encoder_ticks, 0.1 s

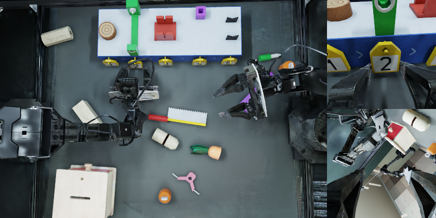R joints -46 -11 66 108 64 -7, 64 -143 167, -26 95 -20, -68 -32 -65, 60. L joints -1 34 25 80 74 -149, 202 100 26, 95 -1 -30, -1 -100 0, 42. Camera -5 -37 868, 8 6 -99, 0 -100 -6
1527,1918,2794,3280,2774,1963,60,2039,2437,2327,2959,2894,350,42

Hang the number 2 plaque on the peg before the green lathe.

1527,1918,2794,3280,2774,1963,61,2045,2438,2319,2955,2891,363,31
